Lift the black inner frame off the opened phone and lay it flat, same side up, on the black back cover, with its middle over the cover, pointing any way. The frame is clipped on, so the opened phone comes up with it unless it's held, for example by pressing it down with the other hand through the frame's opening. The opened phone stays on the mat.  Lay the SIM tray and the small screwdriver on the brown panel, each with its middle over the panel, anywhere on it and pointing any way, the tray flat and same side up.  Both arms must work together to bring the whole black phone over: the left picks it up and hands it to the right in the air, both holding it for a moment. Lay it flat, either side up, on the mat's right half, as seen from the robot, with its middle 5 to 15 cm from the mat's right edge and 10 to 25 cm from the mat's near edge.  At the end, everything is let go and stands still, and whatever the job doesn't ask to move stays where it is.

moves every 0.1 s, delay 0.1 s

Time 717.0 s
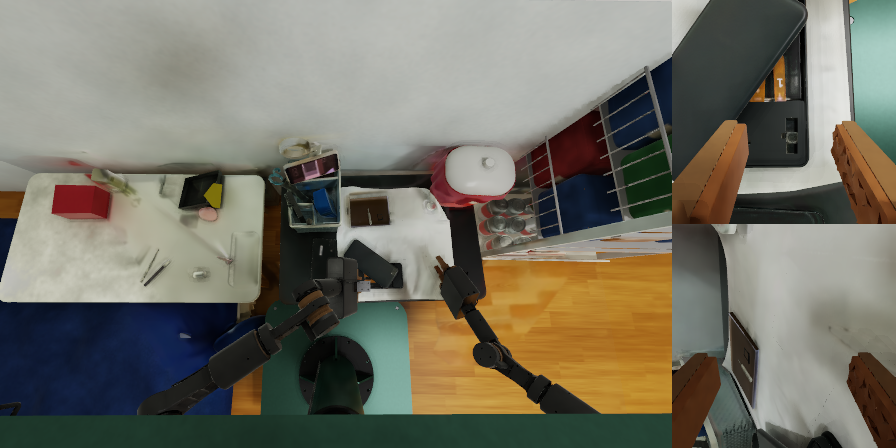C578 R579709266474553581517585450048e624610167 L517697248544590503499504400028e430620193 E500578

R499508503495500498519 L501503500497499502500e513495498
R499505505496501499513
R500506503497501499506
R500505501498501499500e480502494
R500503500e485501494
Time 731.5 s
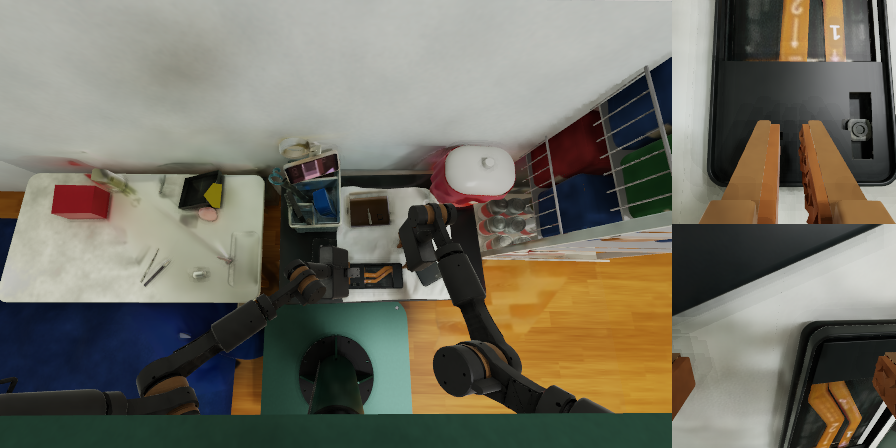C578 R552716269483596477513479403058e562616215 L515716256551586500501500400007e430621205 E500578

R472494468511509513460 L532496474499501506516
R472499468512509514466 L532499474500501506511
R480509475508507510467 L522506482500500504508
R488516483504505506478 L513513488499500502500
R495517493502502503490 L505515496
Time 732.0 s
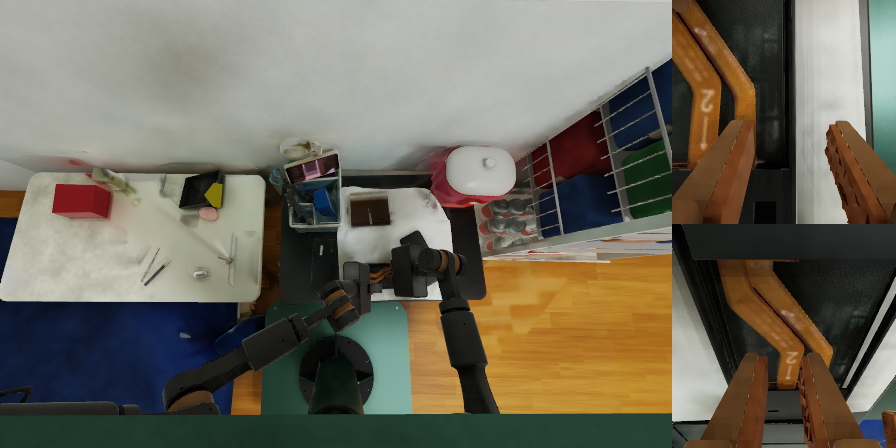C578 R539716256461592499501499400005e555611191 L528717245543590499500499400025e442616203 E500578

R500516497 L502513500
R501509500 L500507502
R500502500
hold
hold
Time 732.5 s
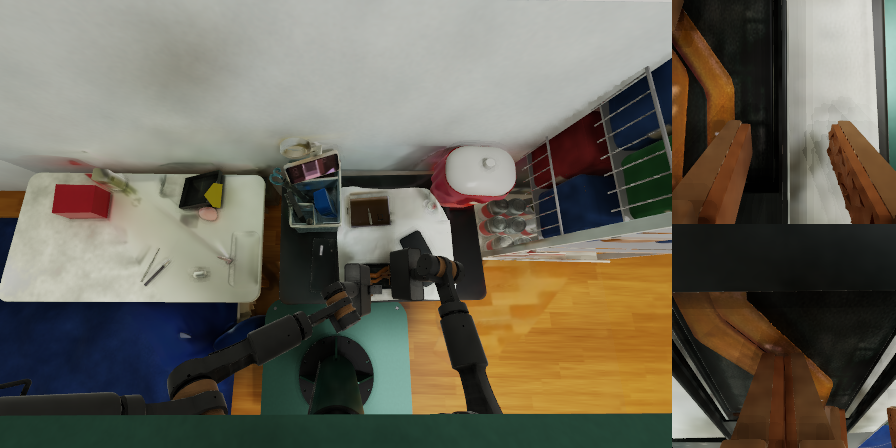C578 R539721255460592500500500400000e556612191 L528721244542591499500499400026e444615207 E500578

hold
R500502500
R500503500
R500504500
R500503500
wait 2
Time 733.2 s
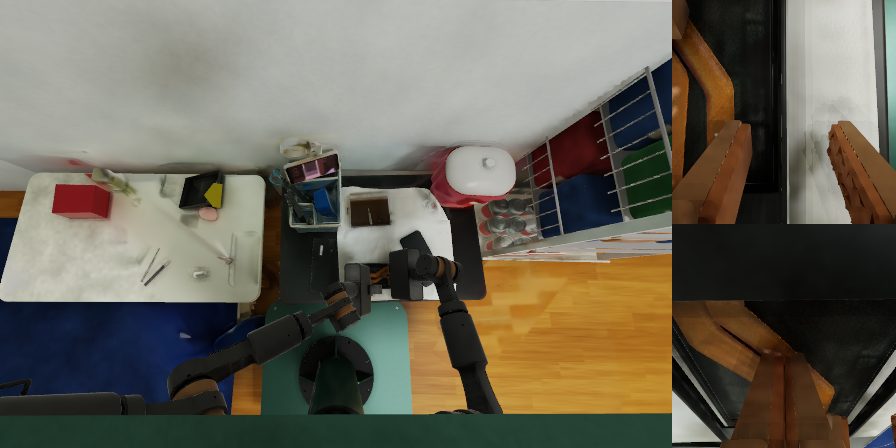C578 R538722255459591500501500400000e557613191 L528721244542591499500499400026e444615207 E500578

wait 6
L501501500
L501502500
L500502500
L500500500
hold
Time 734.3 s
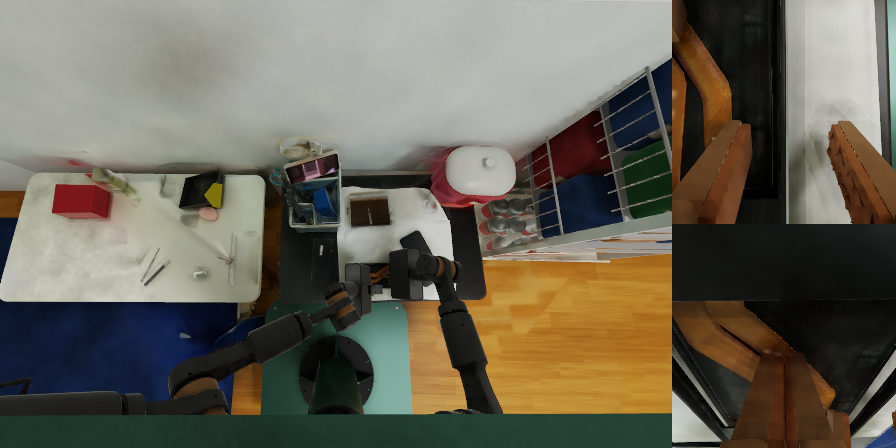C578 R538722255460591500500500400000e557613192 L529721244542591499500499400026e444615207 E500578

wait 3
L500499500
L500499500500500500474
L500500500500500500474
L500500500500500500483
L500500499500500500495
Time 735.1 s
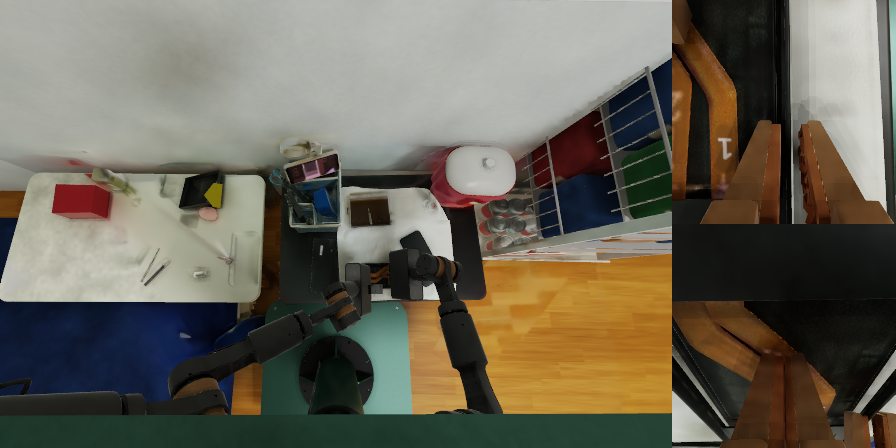C578 R538722255459591500500500400000e557613192 L529721245542591499500499400004e444615207 E500578

hold
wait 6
L500497500
L500495501
L500493500
L500492500
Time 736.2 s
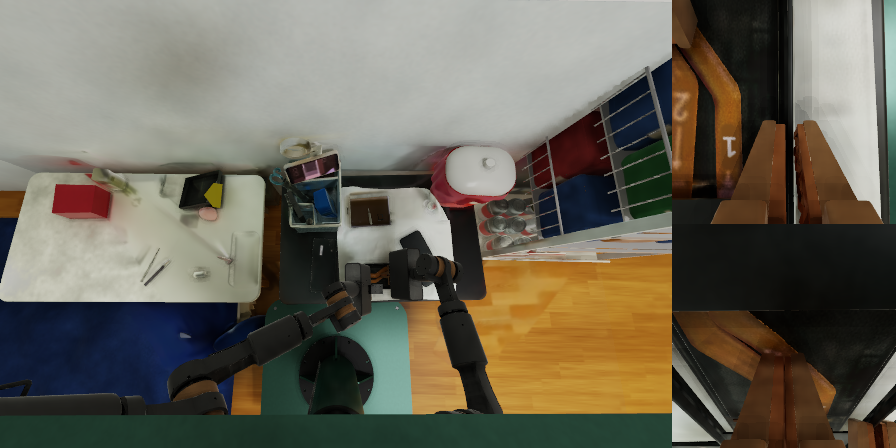C578 R538722255459591500500500400000e557613192 L529720245542591499500499400003e444615206 E500578

L500496499
hold
hold
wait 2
R502485500
R503470500
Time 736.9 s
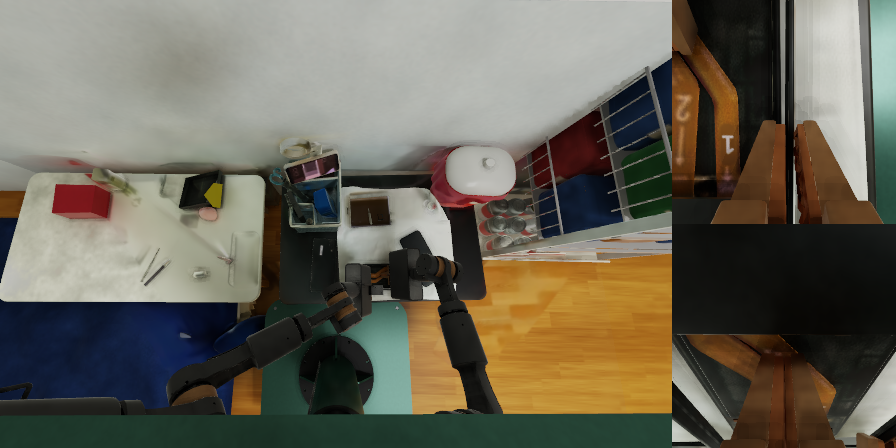C578 R538722255459591500500500400000e557613192 L529719244542591499499499400003e444615205 E500578

R506459496501500500514 L498495501
R511453491501500500509 L496491501
R517459483500500500525 L486491502
R521467477500500500519 L477492503
R517478480500500500523 L462498506
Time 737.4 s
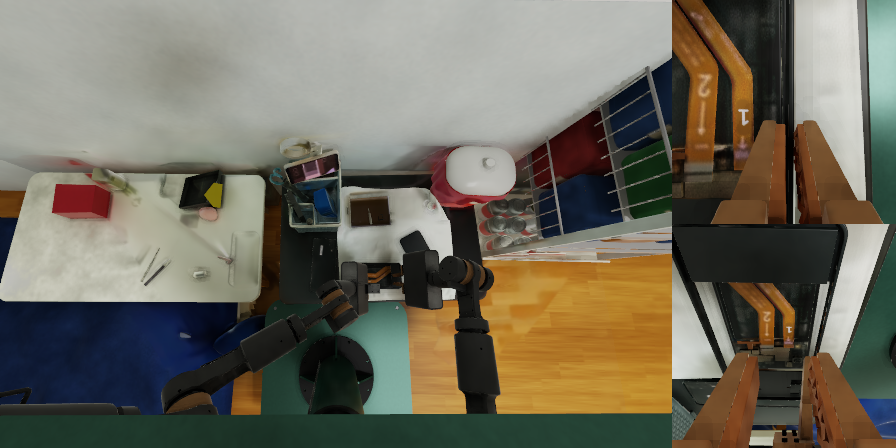C578 R545700250460592500501501400022e551607182 L524715245542591499500499400003e439617201 E500578

R513485486500501500512 L451502508
R507492493 L444504510
R502498497 L443503510
L443503510
L445503510
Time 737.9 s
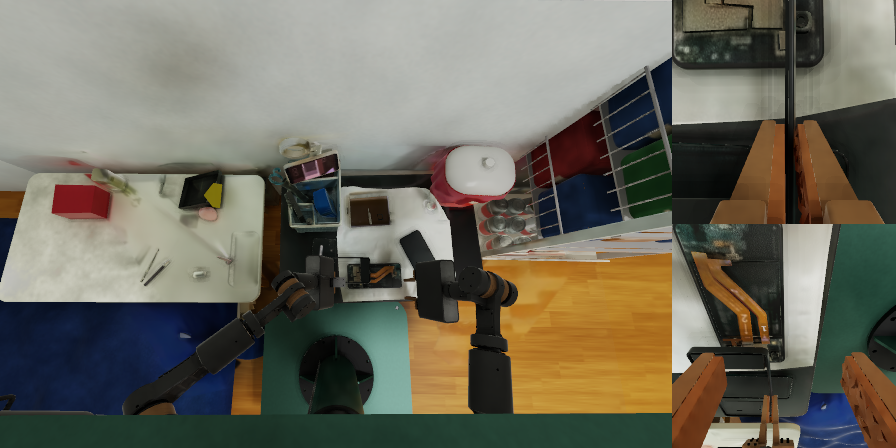C578 R550695245460592500500501400040e550604177 L499715250542591499499499400003e422622195 E500578

L459509508
L473516506
L485515504
L490514502
L496508501500500500522
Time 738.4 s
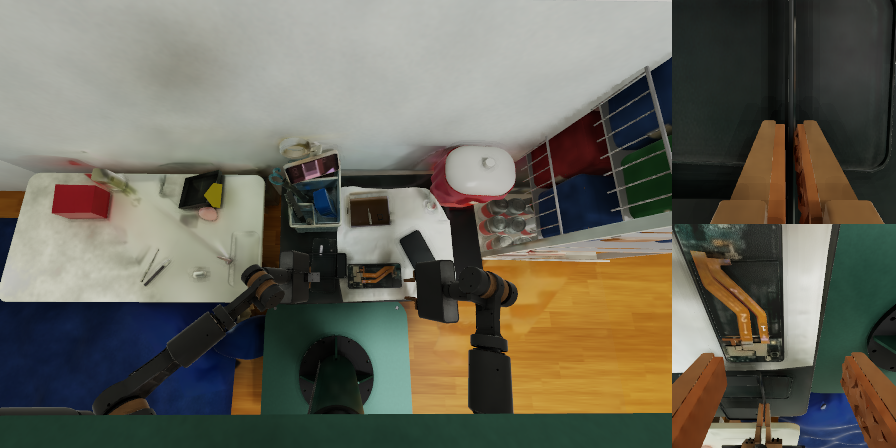C578 R550695245460592500500501400040e550604177 L483720253542591499500499400003e410624196 E500578

L498503501500500500522
L500501500500500500514
hold
hold
hold
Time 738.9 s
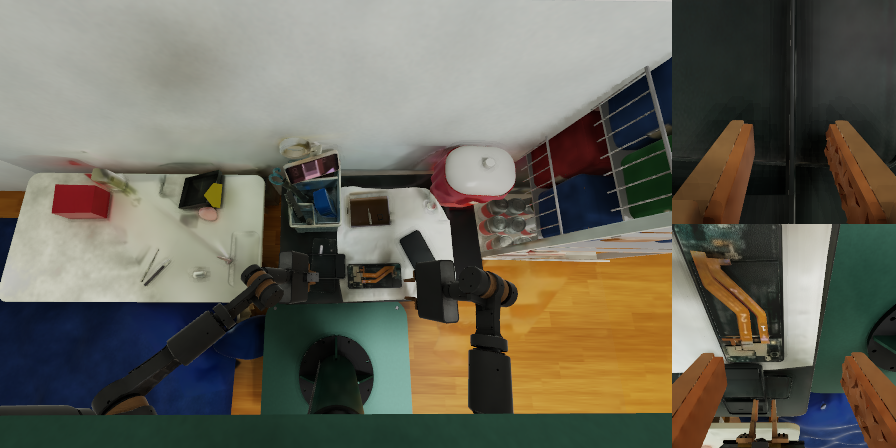C578 R550695245460592500500501400040e550604177 L482722253542591499500499400024e410625197 E500578

L497484500
L494468500
L486456497500500500510
L477450494500500500510
L479459494500500500510
L484471495500500500506
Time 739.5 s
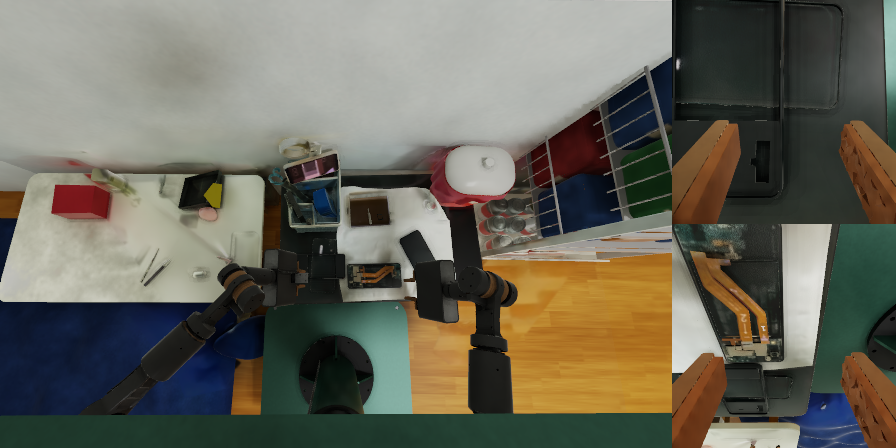C578 R550695245460592500500501400040e550604177 L475703252542591499500499400035e404624189 E500578

L492486497
L498496499
hold
hold
hold
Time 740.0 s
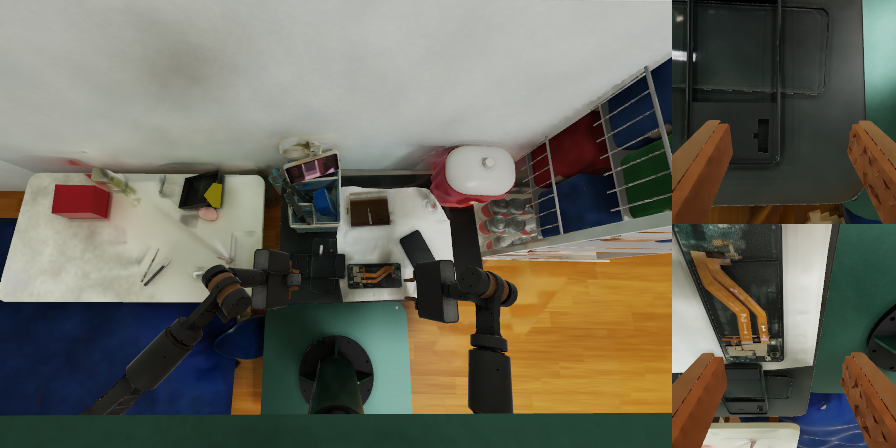C578 R550695245460592500500501400040e550604177 L472697252542591499500499400039e401623186 E500578

hold
hold
hold
hold
hold
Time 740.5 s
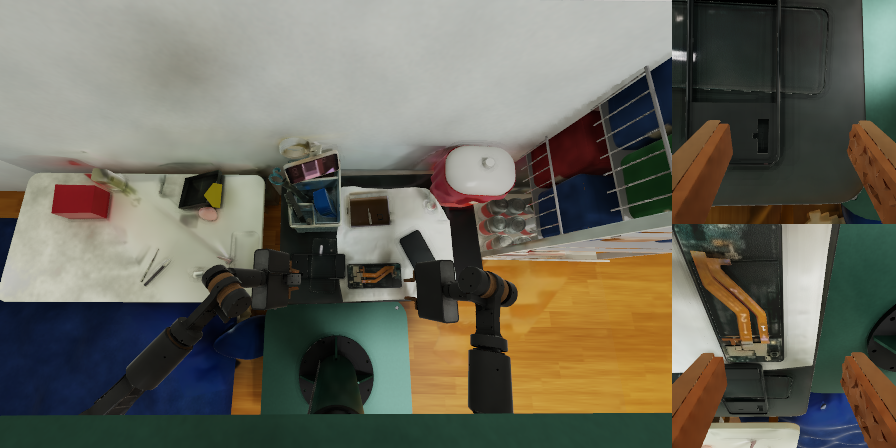C578 R550695245460592500500501400040e550604177 L472697252542591499500499400039e401623186 E500578

hold
hold
hold
hold
hold
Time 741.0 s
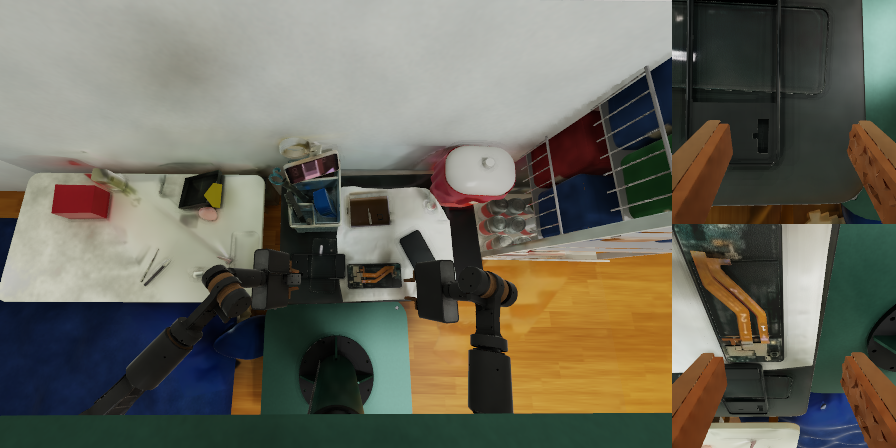C578 R550695245460592500500501400040e550604177 L472697252542591499500499400039e401623186 E500578

done
